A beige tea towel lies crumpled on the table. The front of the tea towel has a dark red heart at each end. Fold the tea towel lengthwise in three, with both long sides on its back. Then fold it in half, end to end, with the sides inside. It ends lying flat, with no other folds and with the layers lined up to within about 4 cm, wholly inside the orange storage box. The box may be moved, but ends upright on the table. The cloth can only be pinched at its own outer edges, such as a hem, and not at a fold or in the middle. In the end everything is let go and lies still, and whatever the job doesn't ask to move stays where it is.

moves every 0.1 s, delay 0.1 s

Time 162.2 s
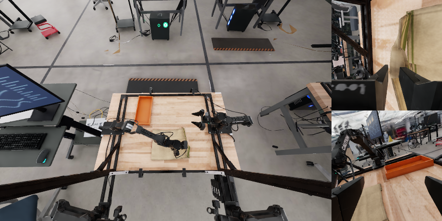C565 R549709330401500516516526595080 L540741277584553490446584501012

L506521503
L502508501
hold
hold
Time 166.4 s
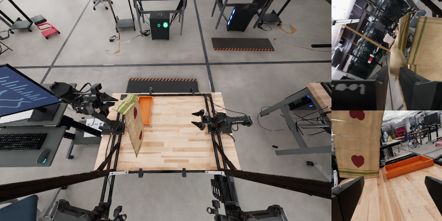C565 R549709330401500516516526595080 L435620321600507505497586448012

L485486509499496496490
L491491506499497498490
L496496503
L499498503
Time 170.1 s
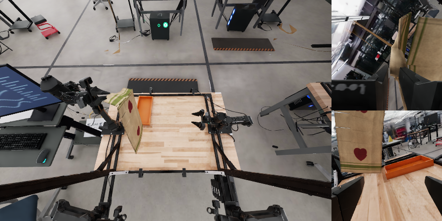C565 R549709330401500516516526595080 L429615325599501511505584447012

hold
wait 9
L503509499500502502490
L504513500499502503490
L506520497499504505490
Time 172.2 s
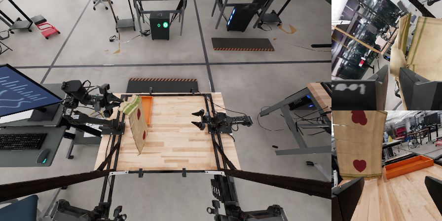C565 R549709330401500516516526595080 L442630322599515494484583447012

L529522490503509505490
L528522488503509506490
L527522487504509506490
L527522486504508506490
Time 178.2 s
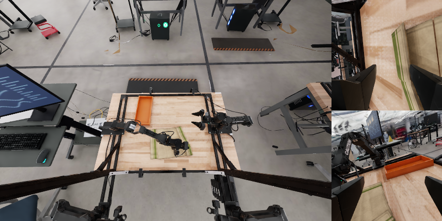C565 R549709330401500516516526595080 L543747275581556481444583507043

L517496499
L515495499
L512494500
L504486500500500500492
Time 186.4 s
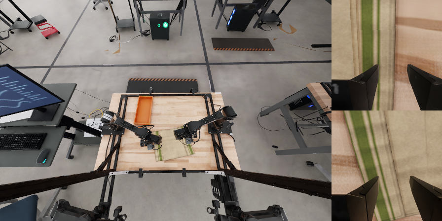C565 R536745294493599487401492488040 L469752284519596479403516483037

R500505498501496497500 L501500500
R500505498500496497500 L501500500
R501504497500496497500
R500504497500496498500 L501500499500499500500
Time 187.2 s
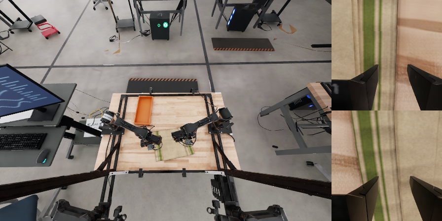C565 R536748293502599487403499478040 L469752284520596480403516482037

R500502498500497499500 L501501500
R500504498500497498500 L502500499500499500500
R500504498500496497500 L502500499
R501504498500496497500 L502500499
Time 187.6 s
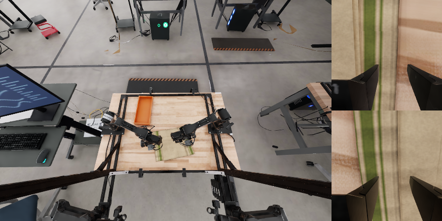C565 R536750292505599488404502474040 L470752284520596480403516481037

R500502499
hold
hold
hold
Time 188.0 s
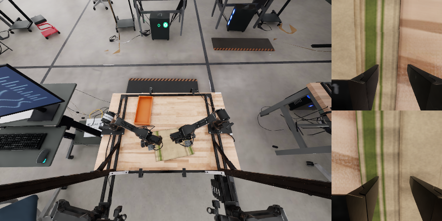C565 R536750291507599488404504471040 L470752284520596480403516481037

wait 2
L500501498501500500495
L500503497501501500495
L500503497
L501503498500501500495
L501504497500501501495
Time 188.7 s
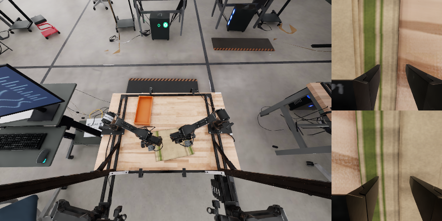C565 R536750291507599488404504471040 L470753283520596481403516482031

L500504497
L500503498500501500500
L500503499
L500505500
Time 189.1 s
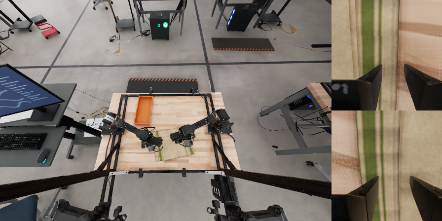C565 R536750291507599488404504471040 L470754282519596481403516483028

L500506500
L500504500
L500504500
L499505500
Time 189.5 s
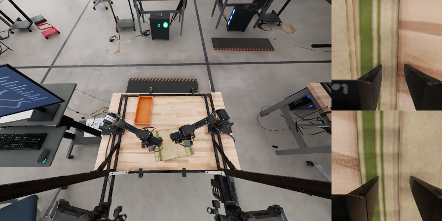C565 R536750291507599488404504471040 L470756282519596481403516483028

L499505500
L499504500
L500500500
L500500500
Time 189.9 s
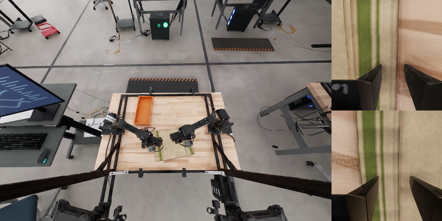C565 R536750291507599488404504471040 L470757282519596481403516483028

hold
hold
L500499500
L500497500
L500497499500500499494
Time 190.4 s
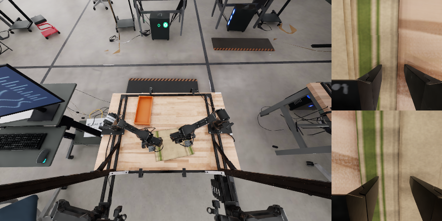C565 R536750291507599488404504471040 L470757282519596481403516483028

L500499500500500499494
L500500500500500500487
L500500500500500500487
L500499500500500500489
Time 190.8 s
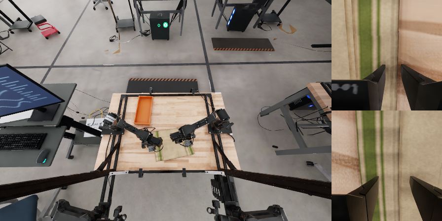C565 R536750291507599488404504471040 L470757282520596481403516483016

L499501501500500501492
L500500500500500500493
L500500500500500500495
L500500500500500500495
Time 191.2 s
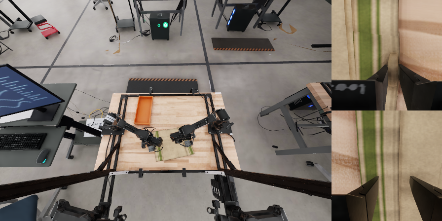C565 R536750291507599488404504471040 L470757282519596480403516483012

L500500500500500500504
hold
hold
hold
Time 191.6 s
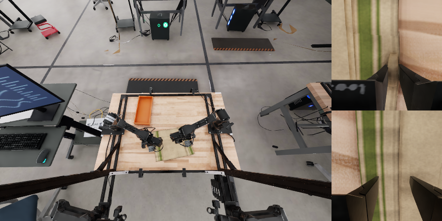C565 R536750291507599488404504471040 L470757282519596480403516483012

R499501499500499500494
R498503499501499500494
R497503498500499500494
R497504499500500500492
R498504499500500500493
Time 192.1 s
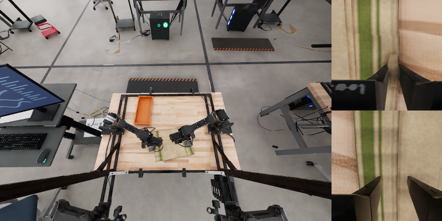C565 R536752291508599488405504470032 L470757282519596480403516483012

R498504499
R498503500500499500500
R499504500
R500505500
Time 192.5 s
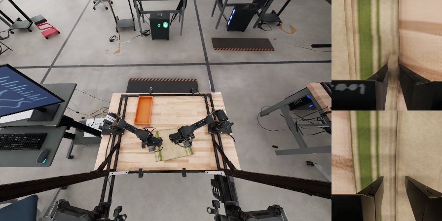C565 R535753291508599488405504469027 L470757282519596480403516483012

R500505500
R500504500
R500504500
R501505500
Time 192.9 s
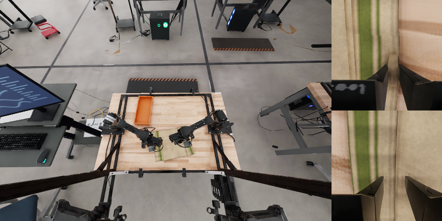C565 R535755291508599488405504469027 L470757282519596480403516483012

R501505500
R500504501
R500504501
R500505500
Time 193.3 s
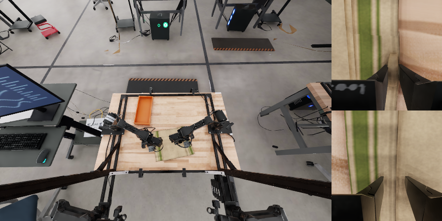C565 R535756291508599488405504469027 L470757282519596480403516483012

R500505500
R500500500
R500500500
hold
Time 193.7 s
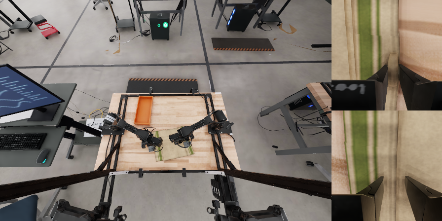C565 R535757291508599488405504469027 L470757282519596480403516483012

hold
R500499500
R500497500
R500497500500500500494
R500499500500500500494
R500500500500500500487
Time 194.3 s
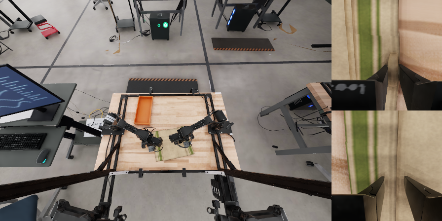C565 R535757291508599488405504469022 L470757282519596480403516483012

R500500500500500500488
R500499500500500500490
R500499500500500500492
R499500500500500500493
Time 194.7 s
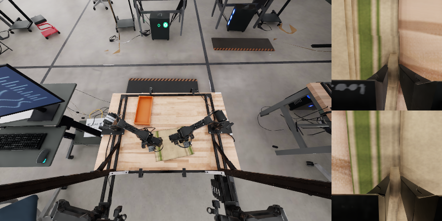C565 R535756291508599488405504469012 L470757282519596480403516483012

R500500500500500500495
R500500500500500500504
hold
hold
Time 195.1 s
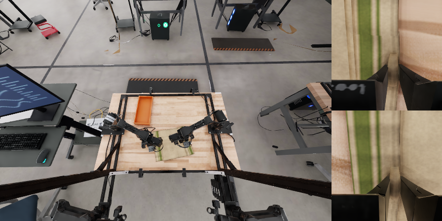C565 R535756291508599488405504469012 L470757282519596480403516483012

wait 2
R502494500500501502500 L498499501
R503488499499501503500 L496499501
R503488499499501503500 L495499501
R503488500499502503500 L494499501
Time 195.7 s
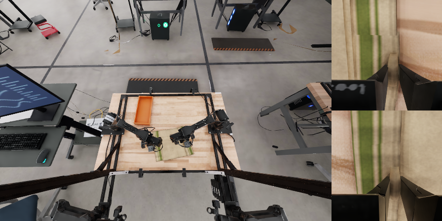C565 R535753290505599487405500469012 L469756282519596481403516483012

R505487499499503503500 L494499501
R506487499499503503500 L494500501500501500500
R506487499499502503500 L493499501
R505486499499502504500 L493499501500502500500
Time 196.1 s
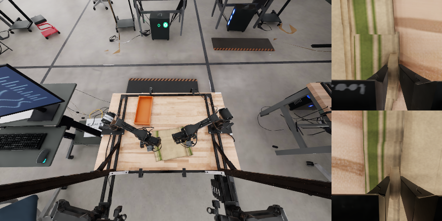C565 R537748290500599486404496472012 L467756283519596480403516483012

R504487500499502504500 L493500501
R505488499499503504500 L492500501
R507488499499503504500 L490500502500502500500
R508488499499504505500 L489499502
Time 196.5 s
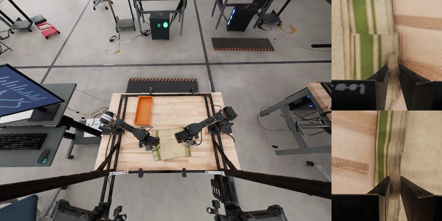C565 R539743290494599485404491475012 L464756283519596480402516485012

R508488499499504505500 L489499502499502500500
R508488499499504506500 L490500502499502500500
R506491499499503504500 L492501502
R506493499499503504500 L490500502500502500500
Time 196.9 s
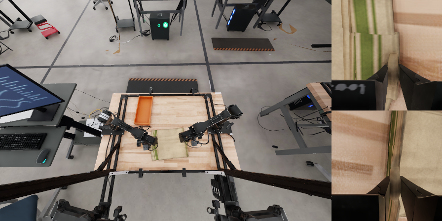C565 R542738289487598484403483480012 L460756284518596479402516488012

R506493499499503506500 L487499503500503500500
R507493499499504507500 L485500503500503500500
R507494500499504506500 L486500503500503500500
R506494500499504506500 L487500502
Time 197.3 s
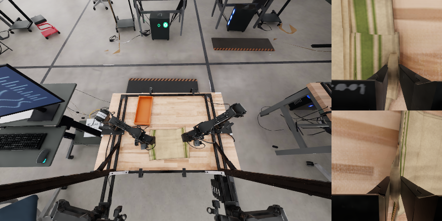C565 R545735289477596484404474486012 L454755285517596478402516491012

R507498499499504506500 L486499503500502500500
R507499499499504507500 L485500503500502500500
R506500499499504507500 L485500503500503500500
R506500499499504507500 L485500503
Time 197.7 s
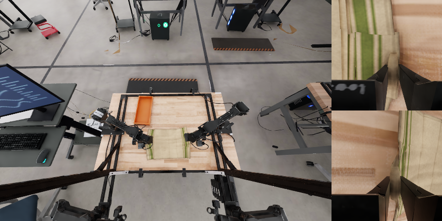C565 R548734288467593484407466491012 L449755287517596478401516495012

R505500500499503506500 L489500502
R505505500500503507500 L488500502500502500500
R505510500500503509500 L487500502
R506512499500503509500 L486499503500502500500
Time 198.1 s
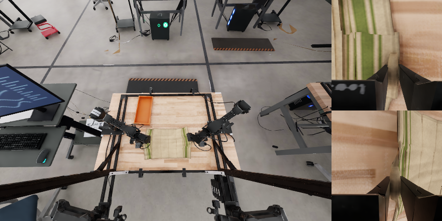C565 R550736288459590485410458494012 L445755287517596477401516496012

R504509499499503508500 L488500502
R503508500499502506500 L492500501
R503509500500501505500 L494501501
R503509500500501505500 L495500501
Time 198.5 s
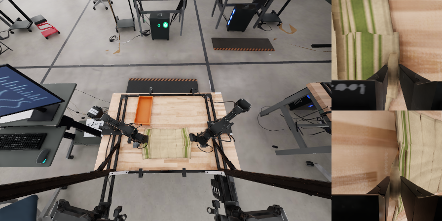C565 R551739288449585486414448497012 L440755288516596477401516498012

R503508500500501505500 L496500501500501500500
R502507500500501504500 L496501501
R502507500500501503500 L497501500
R501506500499501503500 L496501500
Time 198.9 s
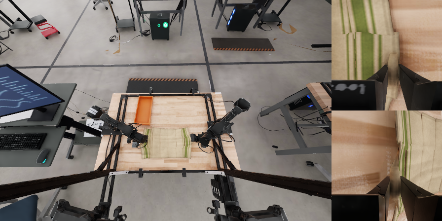C565 R552743288444582486418443497012 L439755289516596477401516499012

R501505500499501503500 L497500500
R502505500 L497500501
R502505500500500502500 L498500501
R501503500
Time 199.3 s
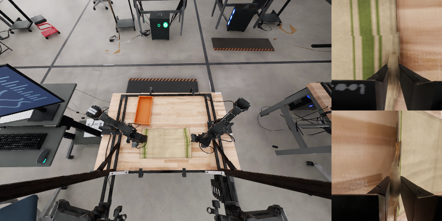C565 R553745288441580486420441498012 L438755289516596477401517499012

R500503501500501502500
R501503500 L499500500
R501505500500501502500 L498500500
R501505500500500503500 L498501501
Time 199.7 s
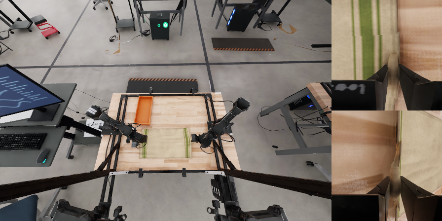C565 R554746288439578486421438499012 L437755289516596477401517499012

R501505500
R501505500500500502500 L498501500
R501504500
R502505501500501502500 L498500501
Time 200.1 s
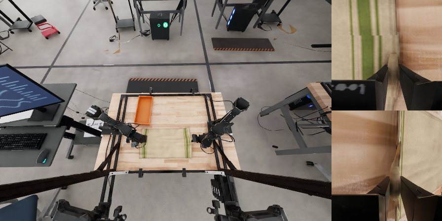C565 R554748288437576486423436498012 L437755289516596477401516499012

R501503500
hold
hold
hold
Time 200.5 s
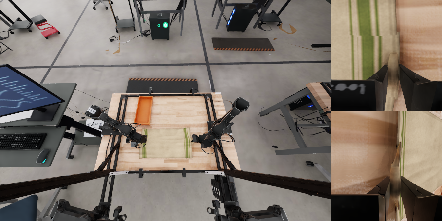C565 R554749288436575487424435499012 L437755289516596477401517499012

hold
R500500500500500500525 L500500500500500500525
R500500500500500500525 L500500500500500500525
R500500500500500500517 L500500500500500500517
hold
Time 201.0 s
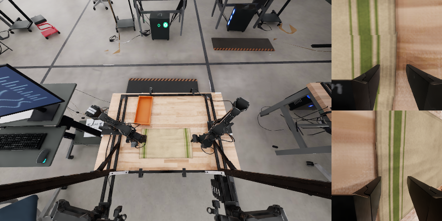C565 R554749288436575487424435499035 L437755289516596477401517499034

hold
hold
hold
R501498500 L499499500
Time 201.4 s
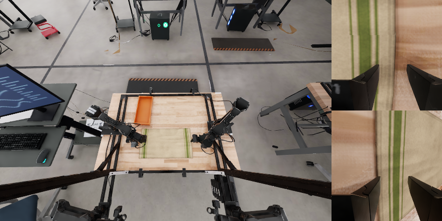C565 R554749288436575487424435499036 L437755289516596477401517499035

R501496500 L498497500
R505488500 L494488499
R510480500 L491479499
R512474500 L488474499
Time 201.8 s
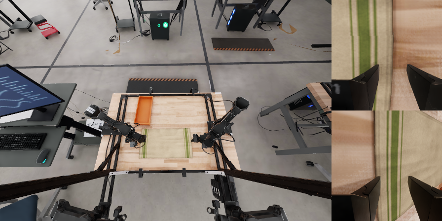C565 R556745288436575487424435499036 L434751289516596477401516499035

R513473500 L488472500
R508483500 L493483500
R503494500 L498494499
hold
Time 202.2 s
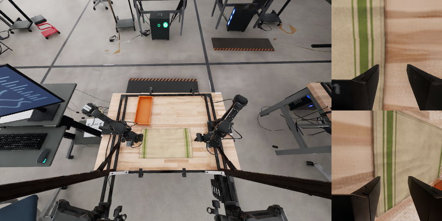C565 R560738288436575487424435499036 L431744289516596477401517499035

hold
R499499499
R496497497498503500500
R492494493495507499500
R487492489492511498500
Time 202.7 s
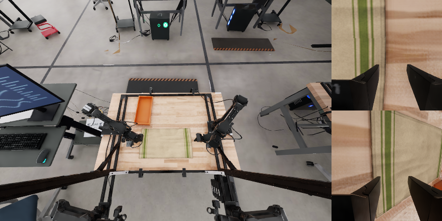C565 R558737287435575487424435504036 L431744289516596477401517499035

R483491486489514497500
R480492483487516497500
R476492480486518497500
R472494478485520497500
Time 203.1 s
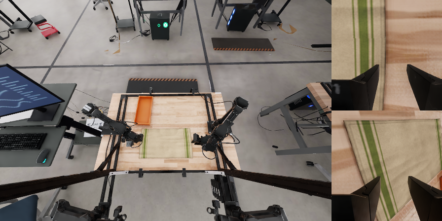C565 R550733280435576489426441531036 L431744289516596477401517499035

R468497476484522496500
R465500476483523496500
R463503475482524497500
R462508475482525497500
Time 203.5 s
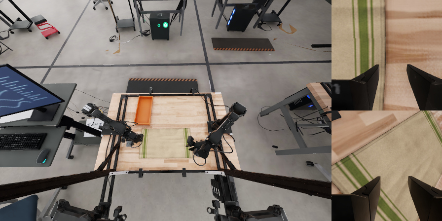C565 R538733272436577493436453561036 L431744289516596477401517499035

R461512477482525497500
R461515479482524498500
R462519481483523498500
R464521483484522498500
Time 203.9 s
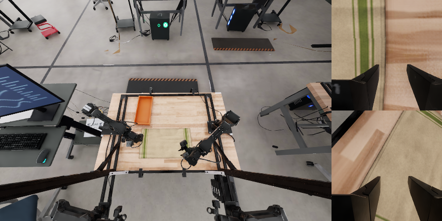C565 R520740263436577497465475591036 L431744289516596477401517499035

R467521485486520498500
R472522488487518499500
R476521491489515499500
R480517493491512499500
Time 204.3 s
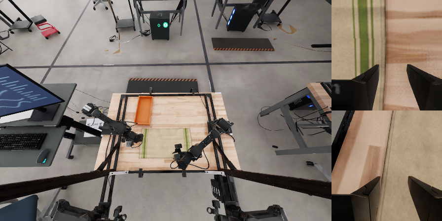C565 R510748259437578499488491599036 L431744289516596477401517499035

R485512495493509500500
R492508497496506500500
R497503498
hold
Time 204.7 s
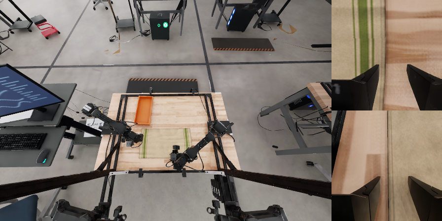C565 R505753257437578500499499600036 L431744289516596477401517499035

hold
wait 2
R500501499500499500496
R500504498
R500504498
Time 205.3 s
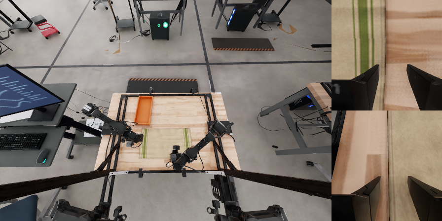C565 R505753257437578500499499600034 L431744289516596477401517499035

R500504498500499500495
R500504498500499500495
R500505498
R501503498
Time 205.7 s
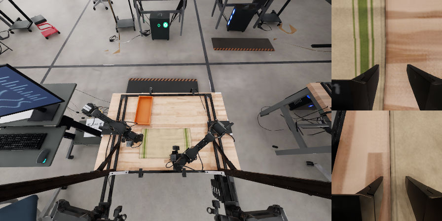C565 R505755256437578500498499600028 L431744289516596477401517499035

R500503499
R500504499
R500506500
R500505500
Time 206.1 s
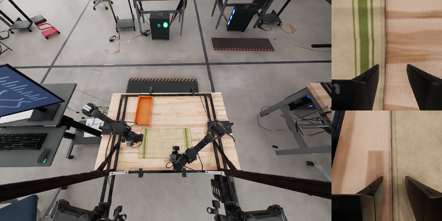C565 R505756256437578500498499600028 L431744289516596477401517499035

R500504500
R501505499
R501505499
R500500500
